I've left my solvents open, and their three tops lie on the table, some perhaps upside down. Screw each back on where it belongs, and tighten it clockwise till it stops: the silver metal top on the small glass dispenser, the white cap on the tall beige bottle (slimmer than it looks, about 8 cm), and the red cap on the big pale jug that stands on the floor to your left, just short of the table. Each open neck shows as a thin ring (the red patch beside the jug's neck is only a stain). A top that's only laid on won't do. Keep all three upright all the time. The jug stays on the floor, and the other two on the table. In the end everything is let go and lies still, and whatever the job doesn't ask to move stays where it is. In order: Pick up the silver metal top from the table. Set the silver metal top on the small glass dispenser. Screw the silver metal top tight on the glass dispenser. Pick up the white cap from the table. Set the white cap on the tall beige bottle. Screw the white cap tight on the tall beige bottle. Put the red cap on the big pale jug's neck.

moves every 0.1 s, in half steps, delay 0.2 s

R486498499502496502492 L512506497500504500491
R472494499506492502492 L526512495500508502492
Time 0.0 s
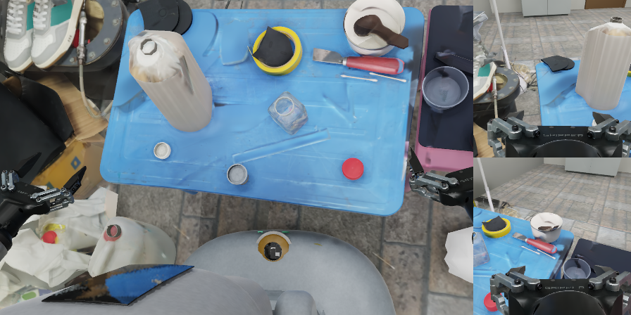C572 R537678284483559579597495525104e523639137 L373679285527556578595498469104e378640140

R438488497512484503485e509460476 L557528489498516504485e457460486
R410482495518478505489e513448471 L583538484496524504490e439452489
R387478486522472507485 L609544472492532504485
R381474482524470509490 L613540474494534506490
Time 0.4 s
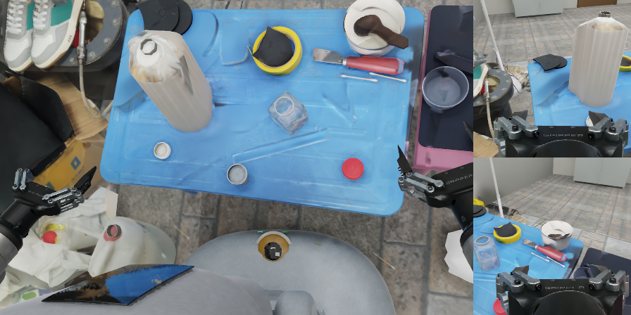C572 R526675284473551582594494534089e523635135 L383684283533558575591501459088e373637139

R381472476526468507485e509458481 L615532474494538506485
R384470474530468504490e525458487 L613526474492538506490
R386474466530468504485 L611520474492538508485
R390472464530470504490 L611514474490540509490
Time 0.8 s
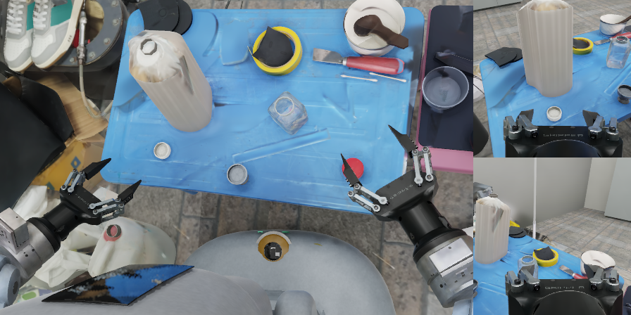C572 R501668280453531582584488553073e524628131 L403692278546564561578503438072e361634144

R390470468532472502493e516496503 L611512478488540509494e415536595
R388466472534472502500e527506511 L609508484490540509500
R391470480530474500500 L606514490490536507500
R398472495526480501500 L600522497490532507500
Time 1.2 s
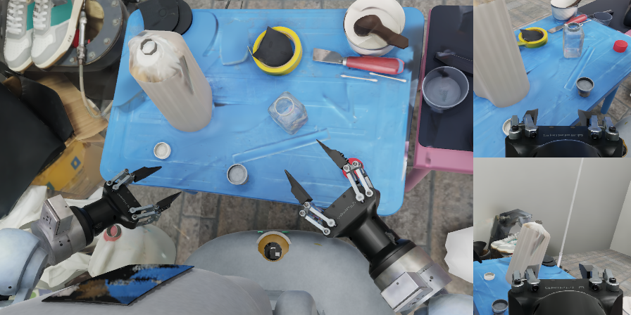C572 R479661274435511575571474565063e525628131 L424696272555572541558502419063e352642157

R426476506518488501500 L570526504490520507500
R452484511512494501500e519528523 L559516511490508503500e685614510
R478494507e527510515 L539506512494502498500e593556519
R490500501 L519498509
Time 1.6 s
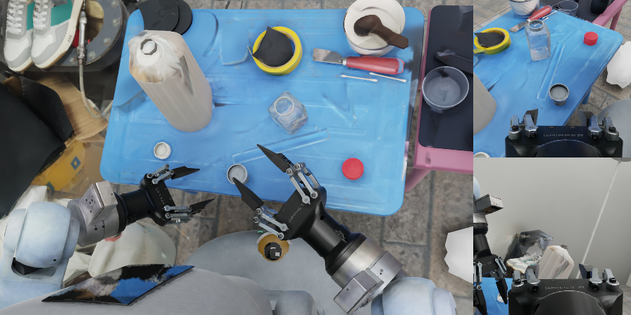C572 R463656275429501570565465567063e526633135 L437701272557577528544500410063e363658166

hold
hold
hold
hold
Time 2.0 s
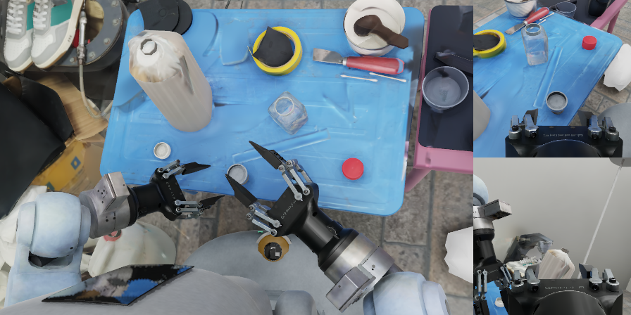C572 R462656275428501569564464567063e529634136 L440700273559576528544498410063e372664168

L508508504
L516516507
L531534514
L541548520
L537544514
L528530509
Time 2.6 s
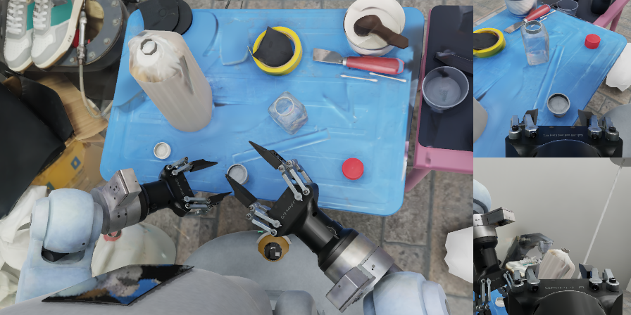C572 R462656275428501569564464568063e529634136 L445706276558576528545499411063e375665170

L514514505500502500463e524508503
L506504502500502500463e520504499
L502500502500500500473
L498500504502498500487
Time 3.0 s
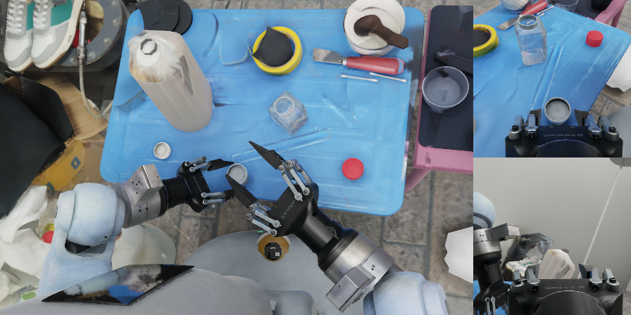C572 R462656275428501569564464568063e529634136 L448710276559576527544498410040e379667171

L500500502500500500487
L500500500500500500487
hold
hold
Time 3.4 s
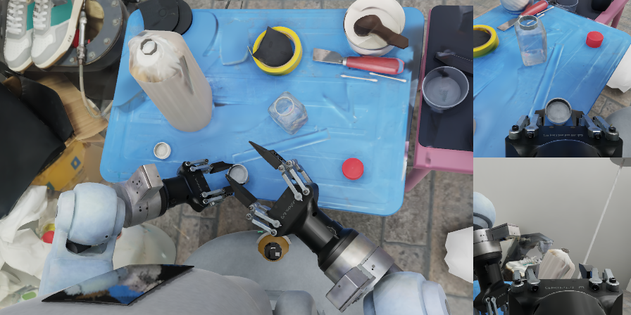C572 R462656275428501569564464568063e529634136 L448710277559576527544498410040e380667171

hold
hold
L500486498
L500470500
L504436502498506492490
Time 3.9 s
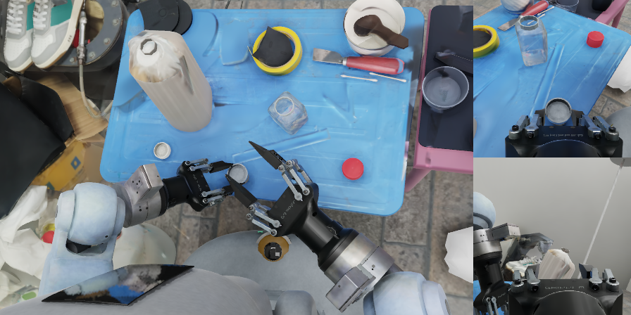C572 R462656275428501569564464568063e529634136 L448710277558576528544499410040e380668172

L508408508497512486490
L507402522495516474490
L513406523488520463490
L501428528484520461490
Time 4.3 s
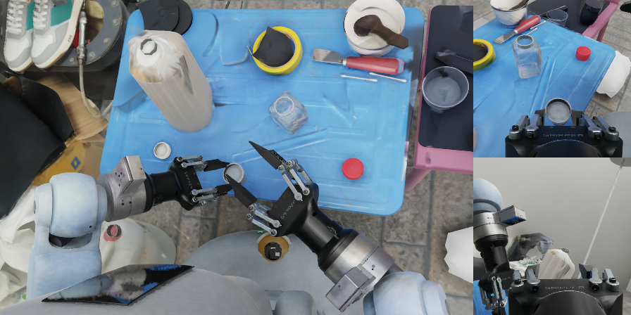C572 R462656275428501569564464568063e529634136 L451694276569570518535489407040e378670180

L497442526478520459490
L497450524472518457490
L497456522470516458490
L497460518464512458490e445482565
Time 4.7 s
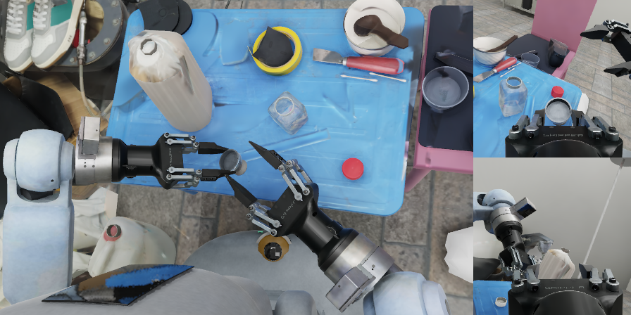C572 R462656275428501569564464568063e529634136 L453679279590544497513467406040e368671196

L493460516458510458490e451480559
L489464515448508463490
L489464515442506465490
L486472507435504473490
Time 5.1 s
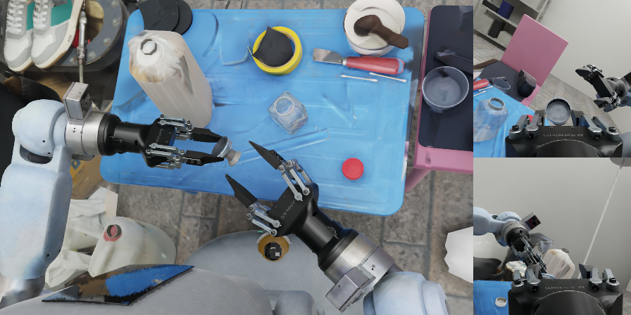C572 R462656275428501569564464568063e529634136 L453667281598508482490440420040e354666209

L490472501427502478490
L502480492431500488490e406404545
L513486487438498495490e430416536
L523490481460500498490
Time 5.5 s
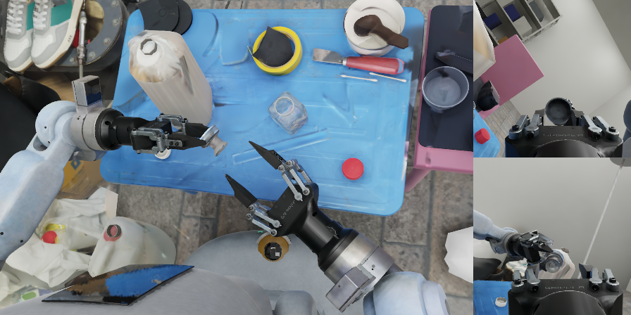C572 R462656275428501569564464568063e529634136 L451658283597480486476413457040e337652218

L525492481478502499490
L516492491490500499490e492488508
L506498494e492488508
hold
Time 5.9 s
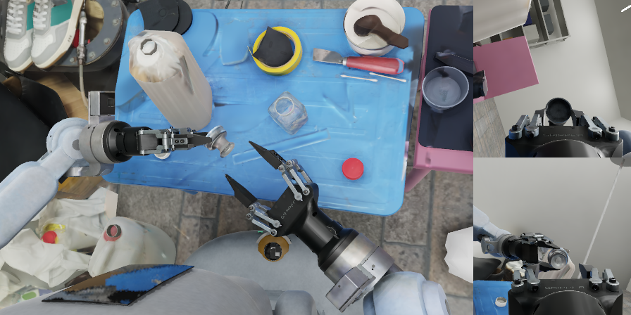C572 R462656275428501569564464568063e529634136 L455657281597477492475406476040e330644221

hold
hold
R490502509
R481502517
R470500530
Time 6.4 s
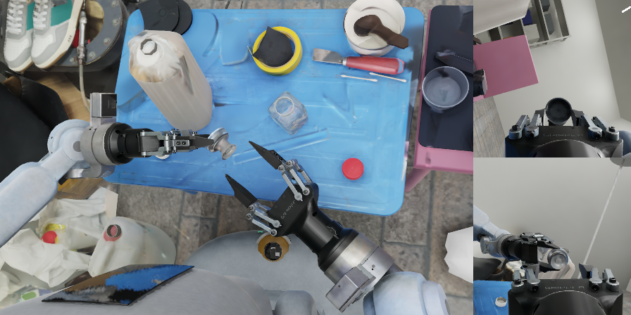C572 R461657275428501569564464568063e529636137 L455656281597477491475406476040e329643222

R460498538e510546536
R466496534e518538537
R471496522
R485498513498500502463
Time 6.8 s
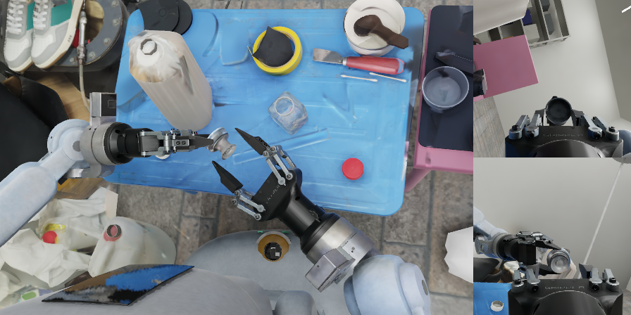C572 R455657282428501569564464567063e528643142 L455656281597477491475406476040e329643222

R496498506500500502463
R500498500500500500473e516498505
R498498498500500500487e516496503
R498498498500500500487
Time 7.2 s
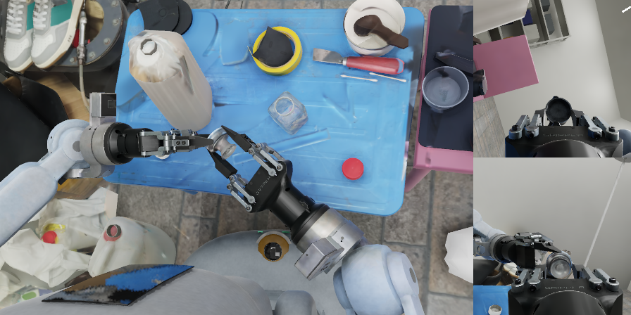C572 R453657283428501569565465567040e529645144 L455657281597477491476406476040e329643222

R498498498500500500487
hold
L500500500500500500523
L498500500500500500523
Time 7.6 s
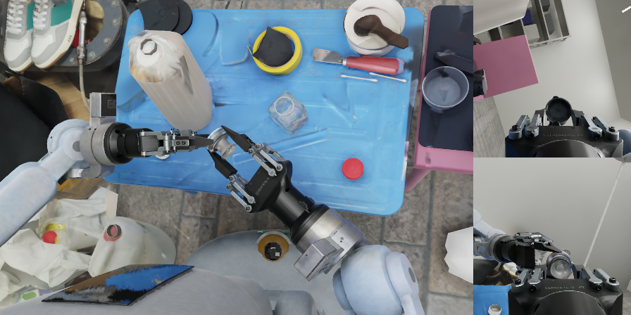C572 R453657283428501570565465567040e531645145 L455656281597477491476406476040e329643222

L498500500500500500519e489478521
L498500500500500500505e485472527
R512500491502498498490e524486499 L486508499
R521502483e532474494 L474508501502500500500
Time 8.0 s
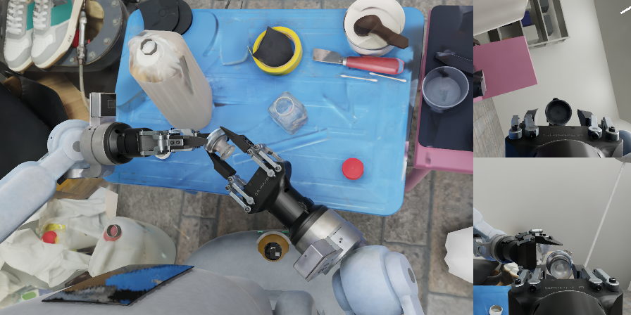C572 R453657283428501569565465568040e532644145 L455656281597477491476406476062e328640223

R527504487513490479490 L468520510508494506500e477460511
R528506493524482461490 L473526511515488509500e472454509
R524504505537474446490 L484528509521486513500
R517504513545468438490 L496528506527486515500
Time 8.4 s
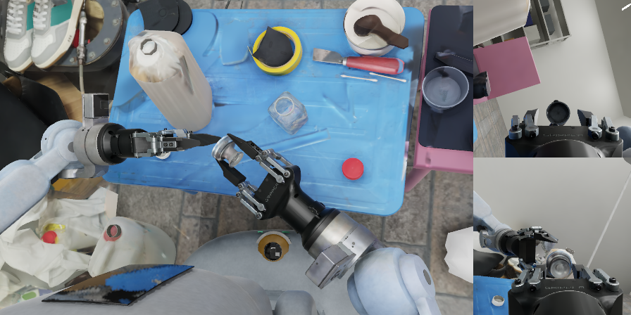C572 R457658280423506564553450569040e541642148 L450659282598480493479407469062e325636224

R515502523549464437490 L502526504527486515500
R511500525551462441490 L504524506527484515500
R511502527553460443490 L508522506527484515500
R511506527553458445490 L508522504525486517500
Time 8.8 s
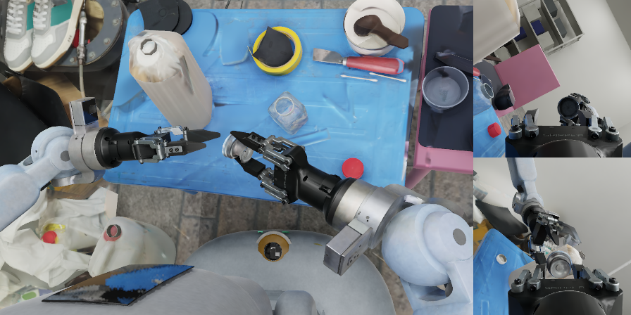C572 R459660282415524548506415553040e555644163 L451666284600492501494414450062e322632222

R509506528553454447490 L510522503525488517500
R507506526553452449490e579466630 L510522503527488517500
R508504530554450451490e575454632 L512520503525486517500
R507506526552448451490 L512520503523488517500
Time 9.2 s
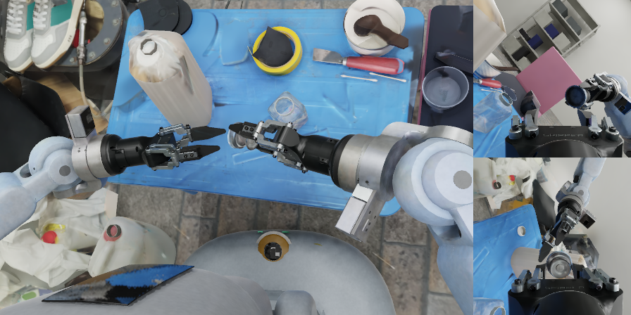C572 R461662287415542532459409511040e569642187 L453672285599505510510426434062e321630220

R507504528552446455490 L512520501523490519505
R509506526550442455490e572332648 L512522501525488519505
R515510525548440455490e541332640 L514522497523488519509
R513508527552434455490e515336635 L514524495519490519507
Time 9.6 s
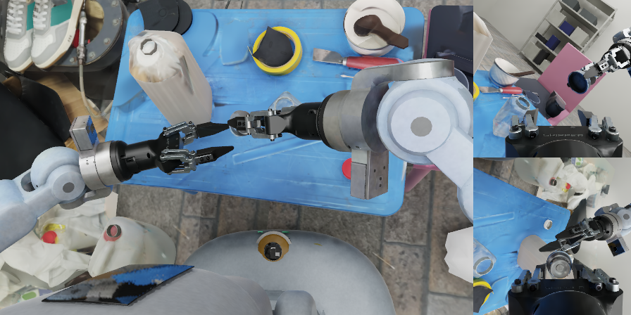C572 R461663291422559519439432461040e583623213 L456677288596517522527443423065e320629218

R522510531555424449490e495326638 L514522497519490521509
R532512536561414443490e475306641 L514524499519490521506
R540514540563404437490e457310642 L518522495519492519509
R550516543564398431490e441320635 L516526495517492521507
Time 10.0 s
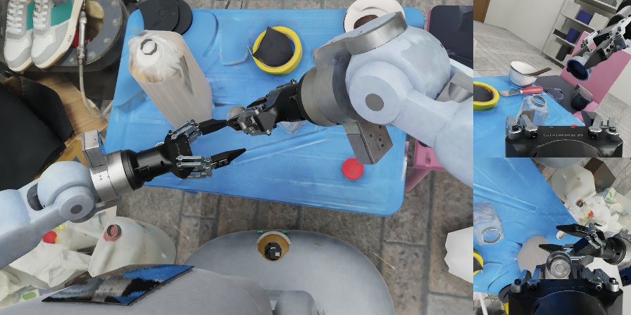C572 R459664293429569510447456427040e584601235 L458683290590528534543462418075e321630217

R556518545556398429490e425332626 L516528497515490521509
R550512541545412436490e413354605 L518526497515490521506e518534493
R530506532527430448490 L518530497511490519500e524540493
R519512519518436455490 L518528501511488519500
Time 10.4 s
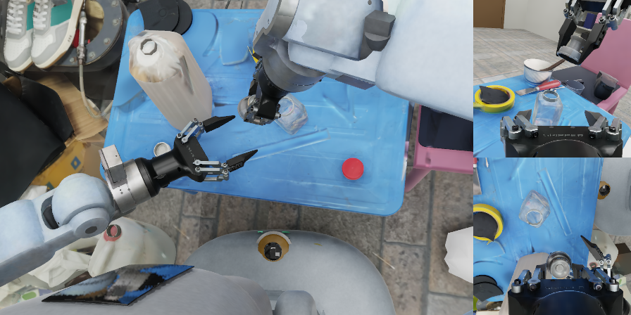C572 R466667299460592502499501400040e572576257 L459690292580539545555483418085e324635217

R515516519512446457490 L520530505509488518500
R515520515506456458490e377410557 L528530499505490512500
R511518511502472470490e398426537 L522526501502494508500
R511514511503486480490 L520524497498498504500
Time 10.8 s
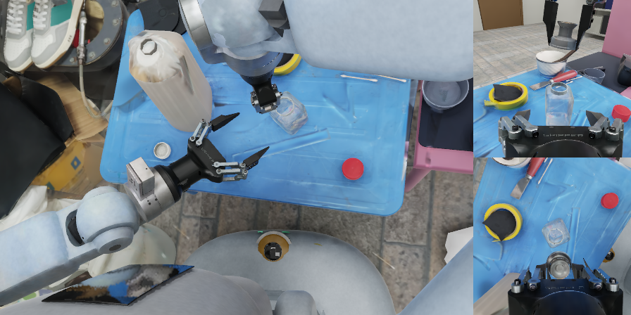C572 R469671301490600499540503408040e554559271 L462695296569545557564498424086e329644216

R508508506502494492490 L512514495
L508506494
L504506492
L504506492
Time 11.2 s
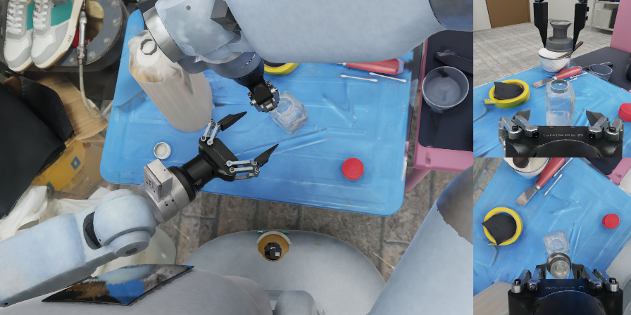C572 R470673302499600500546500411040e543552275 L464698297567546558566500425086e333648217

L505504490
L505504490
L502502494
hold
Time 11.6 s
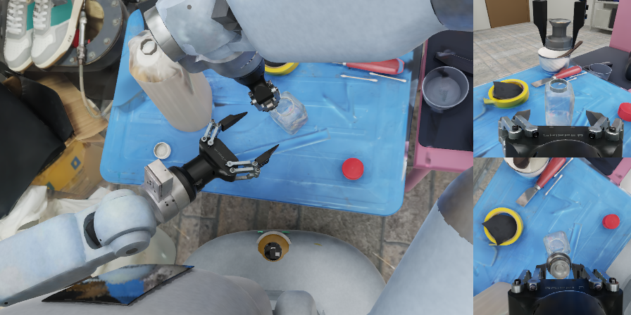C572 R470673302499600500546500411040e543551275 L464698296567546558565499424086e333648217

hold
hold
hold
hold
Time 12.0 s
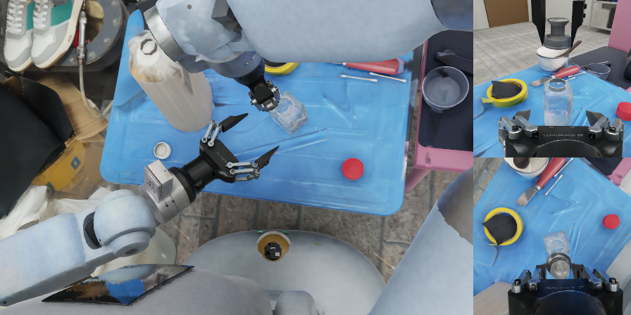C572 R470673302499600500546500411040e543552275 L464698296568546557565499424086e333649218

R504506504 L508506506
R510514507 L515512513
R517540511498502500490 L529522526
R517562511e481512517 L540530538
R512574505e471514524 L542532540
R506574500 L538530538
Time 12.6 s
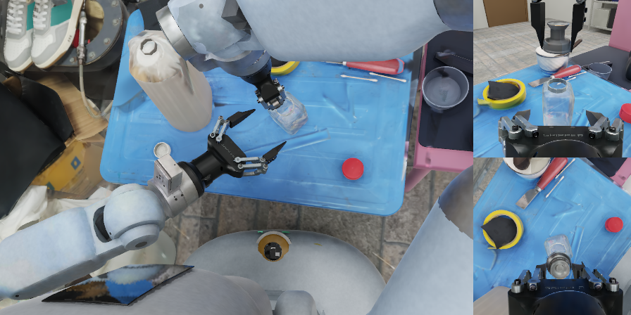C572 R473680304498600499546500411040e542554277 L470702300568546557565499424086e338653220

R502556498 L525522527
R500540498 L517514517e524520503
R498518502e478494507 L508508508500498500460e514512497
R500508498e476484503 L502502504500498500460
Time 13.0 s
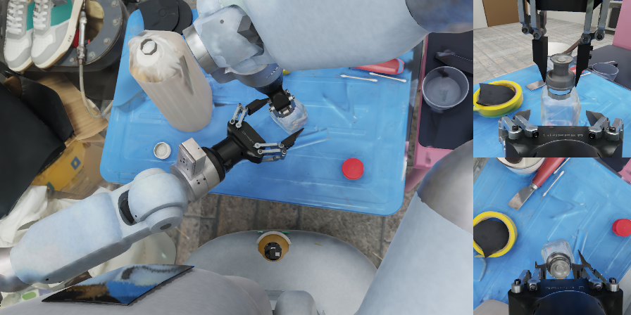C572 R474691305499600499546500411040e538557280 L475706305568546557565499424086e344658224

L500500500500500500460
L502500500500500500478
L500500500500500500481
L500500500500500500481
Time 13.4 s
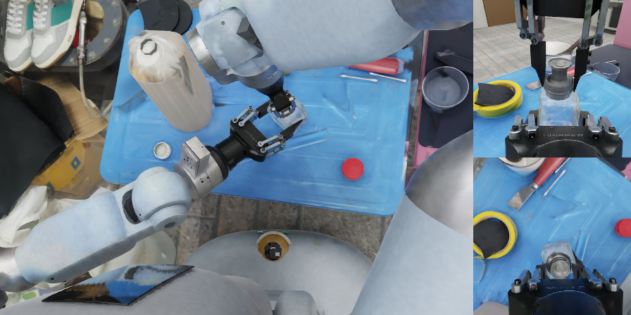C572 R474692305499600499546500411040e536556281 L476707306567546558565499424055e345659224

L500500500500500500481
R500504500502500498490
R500506500
R500508500e488498505
R502510500500510500490e490498503
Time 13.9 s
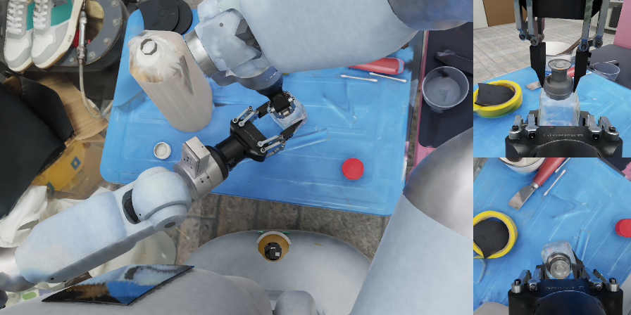C572 R473693304499600500546500411040e535556281 L476707306567546558565499424054e345659224

R502508500498518500490
R502508500500528500490
R500508500500536500490
R500508500500546500490e498506504
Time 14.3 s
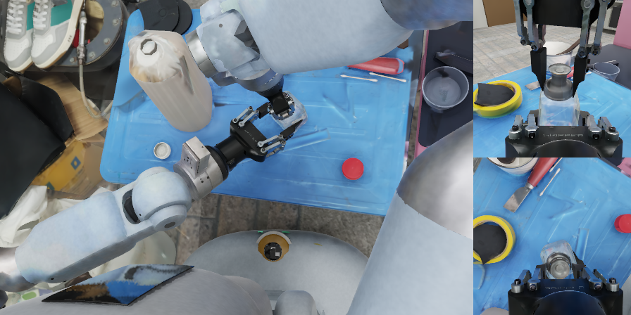C572 R473694304499600500534500406040e535557282 L476707306568546557565499424054e345659224

R500506500500554500490e496504502
R502506500500554498490
R500512498500584500490e480492505
R500500500500500500490
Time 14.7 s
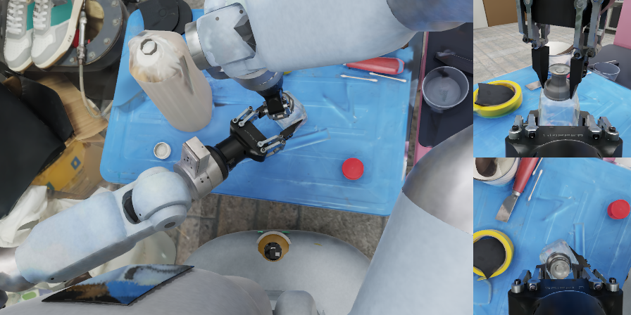C572 R473694305499600500507500400040e535558282 L476707306567546558565499424054e345659224

R500500500500500500490
R502500498500522500490
R500502498500512500490
R500502500500494500490
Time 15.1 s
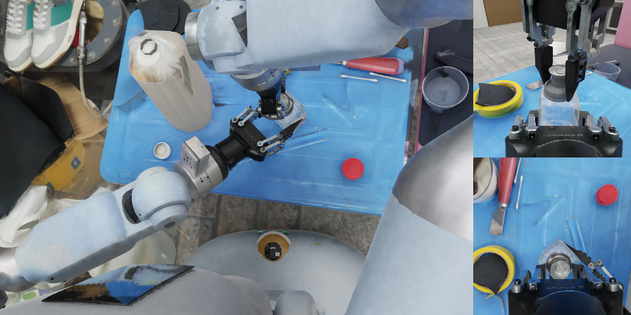C572 R473694305499600500491500400040e533556282 L476707306567546558565499424054e345659224

R500500500498486498490
R500500500498490498490e468474502
Re476480499
hold
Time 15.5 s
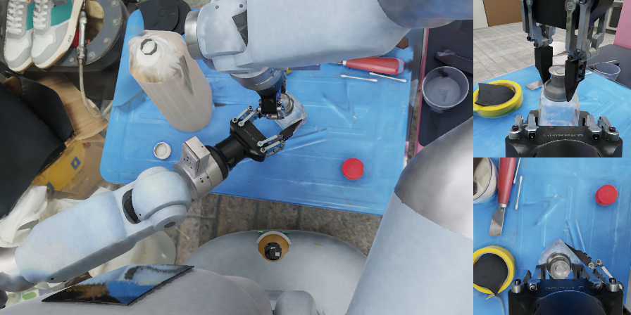C572 R473694305499600499496499400040e533556282 L476707306567546558565499424054e345659224

hold
hold
hold
R500502500
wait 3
R500508500
R500508500
R500508500500508500490
R500504498500516500490
R500500498500530502490e490488499
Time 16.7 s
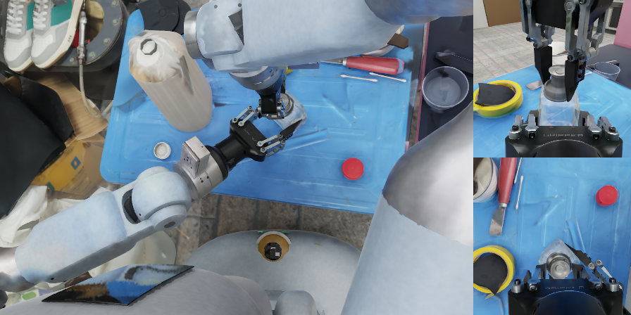C572 R473694305500600499494499400040e530554282 L476707306567546558565499424054e345659224

R500500498500538502490e482482497
R500500500500500500490
R500500500500500500490
R500500500500510500490
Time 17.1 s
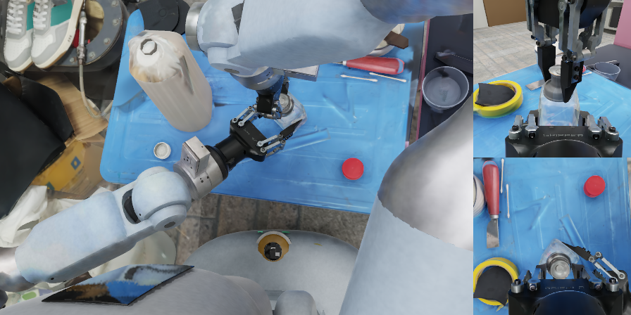C572 R473694305499600500480499402040e529553282 L476707306567546558565499424054e345659224

hold
R500500500500472500490
R500500500500444500490
R500500500500462500490e466476498
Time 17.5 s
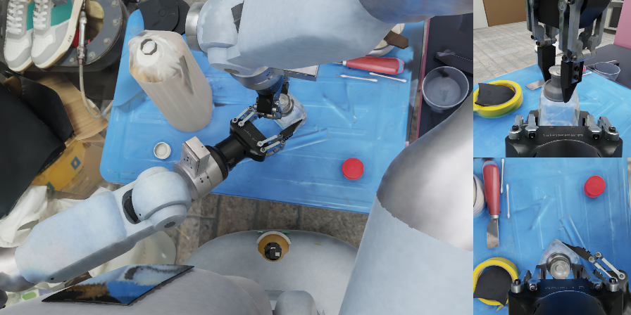C572 R473694305499600500484499401040e528552282 L476707306567546558565499424054e345659224

R500500500500490500490e478484499
hold
hold
hold
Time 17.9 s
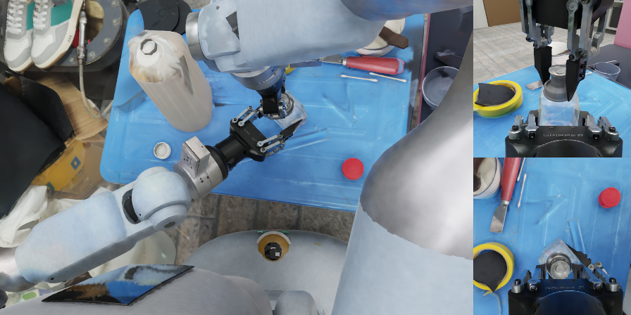C572 R473694305499600499501499400040e525549281 L476707306567546558565499424054e345659224

R500502500
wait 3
R500506500
R500508500
R500506500502508500490
R500504500502516500490
R500500500500526500490e490494499
R500498500500534500490e484488497
R500498500500544500490
